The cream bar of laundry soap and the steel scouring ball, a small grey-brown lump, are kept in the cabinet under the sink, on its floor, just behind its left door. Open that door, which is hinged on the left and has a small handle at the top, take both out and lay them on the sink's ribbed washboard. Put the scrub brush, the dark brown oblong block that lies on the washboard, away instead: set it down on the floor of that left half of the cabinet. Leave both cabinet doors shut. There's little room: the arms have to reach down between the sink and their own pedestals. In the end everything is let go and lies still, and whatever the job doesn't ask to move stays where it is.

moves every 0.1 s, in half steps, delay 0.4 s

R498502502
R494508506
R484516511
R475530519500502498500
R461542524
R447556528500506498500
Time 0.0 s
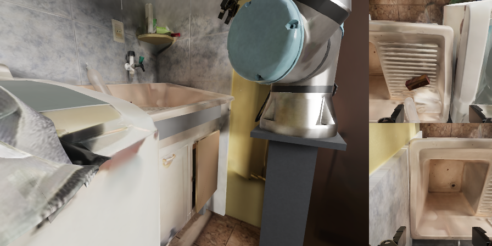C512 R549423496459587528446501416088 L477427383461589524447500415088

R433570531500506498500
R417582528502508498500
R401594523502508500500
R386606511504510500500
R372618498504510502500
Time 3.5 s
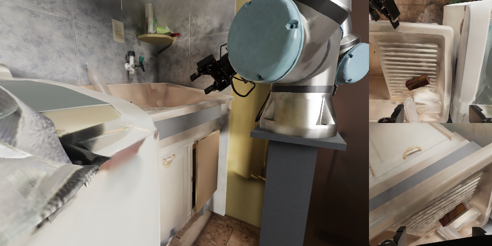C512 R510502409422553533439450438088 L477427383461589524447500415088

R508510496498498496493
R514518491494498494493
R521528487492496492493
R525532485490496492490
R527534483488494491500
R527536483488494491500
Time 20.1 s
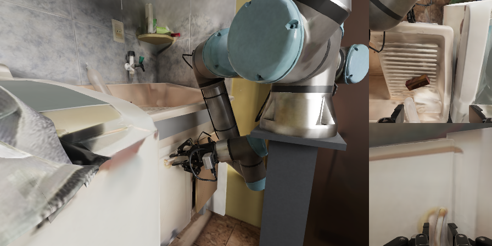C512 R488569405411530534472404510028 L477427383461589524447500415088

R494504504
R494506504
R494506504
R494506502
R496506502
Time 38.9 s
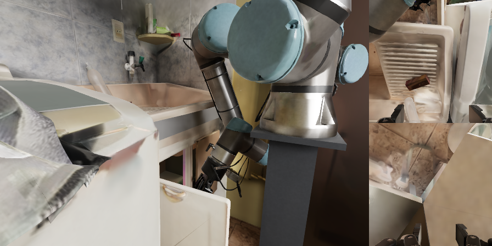C512 R504600377447584487498483401052 L477427383461589524447500415088

R497534526508520506511
R497536528508520508511
R497538530508522508500
R497530524506516506500
R497530524506516506512
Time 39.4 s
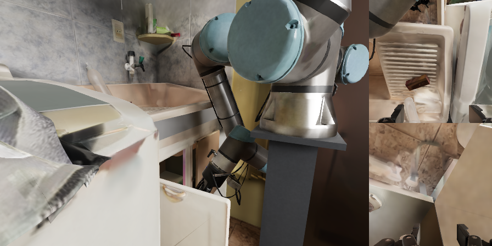C512 R504605381444583496488488401058 L477427383461589524447500415088

R497530524506516506512
R497530526508518506512
R497532526508518506512
R499530526508518506500
R499530524506516506500
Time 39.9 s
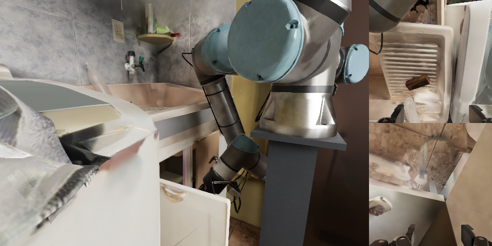C512 R504610385442581505479491403064 L477427383461589524447500415088

R499524520504514506500
R499522518504512506512
R499520518504510504512
R499518516504510504512
R499518516504510504512
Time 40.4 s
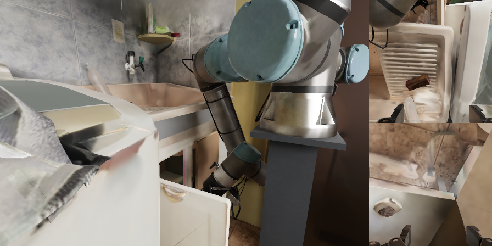C512 R504615389440579514470494405076 L477427383461589524447500415088

R499516514502508504500
R499516512502508504500
R499514512502506502500
R498512510502506502500
R498510510502506502500
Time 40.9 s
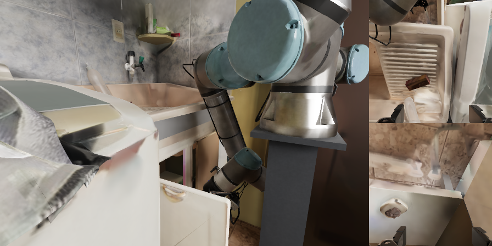C512 R504618391439577519465495406088 L477427383461589524447500415088

R498510508
R498508508
R498508506502504502500
R498508506
R498508506
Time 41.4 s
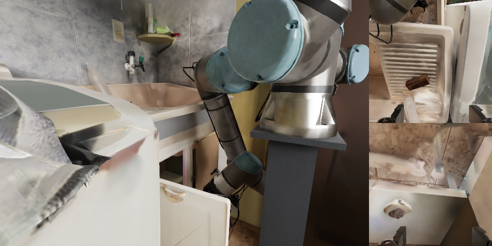C512 R503620393439576522462496408088 L477427383461589524447500415088

R498508506502504502500
R500508506
R500506506
R500506506500504502500
R498506506
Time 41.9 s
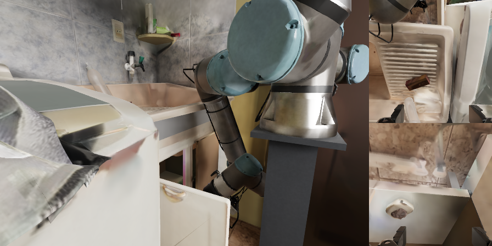C512 R503621394439575524460496408088 L477427383461589524447500415088

R498506506500504502500
R498506506
R498504504
R498504502
hold
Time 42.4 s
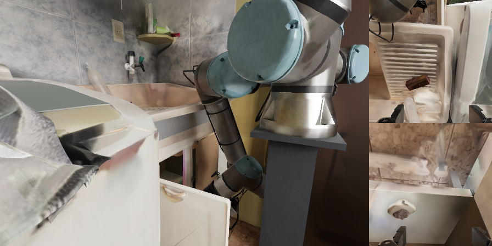C512 R503622395439575525459496409088 L477427383461589524447500415088

hold
hold
hold
hold
hold
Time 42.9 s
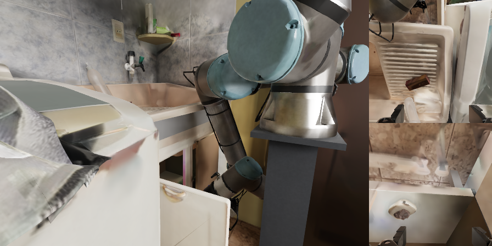C512 R503622395438574526458496410088 L477427383461589524447500415088

R496508508504504502500
R491516514506506506500
R487524521508510508500
R483530525510510510500
R481532527510512510500
R483534529509510512500
R483534531509510512500
R485534531507508512500
R486532533507508512500
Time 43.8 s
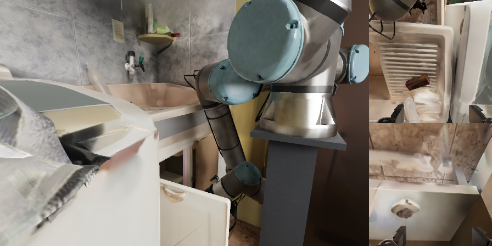C512 R502625398437572530454498411088 L477427383461589524447500415088

R489524525504506510500
R491524526504506510500
R491524528502506510500
R489526531502506510500
R490526533502506510500
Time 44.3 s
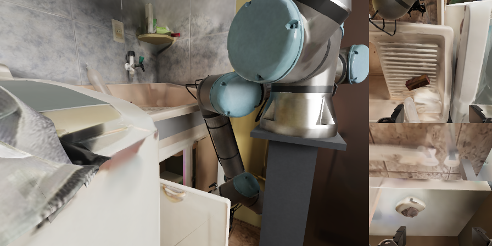C512 R499630402435567537450499413088 L477427383461589524447500415088

R488526533502506510495
R486528535502506510495
R486528535502506510495
R486526535502506510490
R486528535502506510500
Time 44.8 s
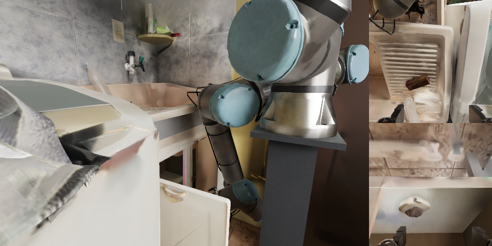C512 R498635407433562540447497415088 L477427383461589524447500415088

R484528535502506510500
R484528535502508510500
R484528533502508510500
R483528531502508510500
R483528531502508510500
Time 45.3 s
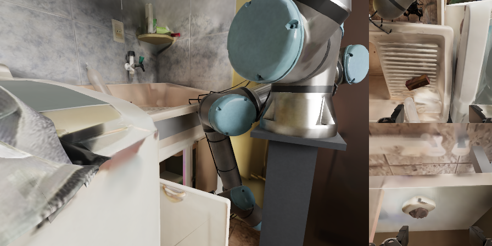C512 R495639412431558543445496417079 L477427383461589524447500415088

R484530533502508510500
R483528531504508510500
R481526531504508508500
R479524531504510508500
R479522531502510506500
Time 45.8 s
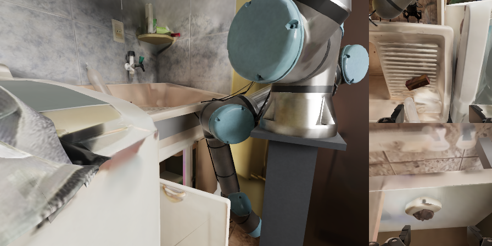C512 R493643416430555546442494419078 L477427383461589524447500415088

R479520529502510506500
R481518525502510504500
R483516523502510504500
R483514521500510502500
R483512519500510502500
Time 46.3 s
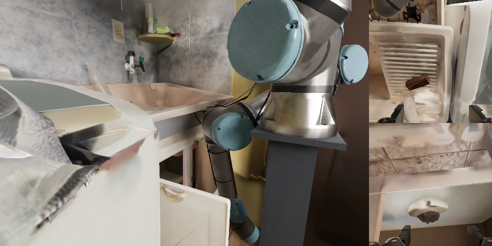C512 R490647421430551550438493422078 L477427383461589524447500415088

R485510517500510502500
R485508517500508500500
R487508515502508500500
R489506513502508500500
R490506510502506500500
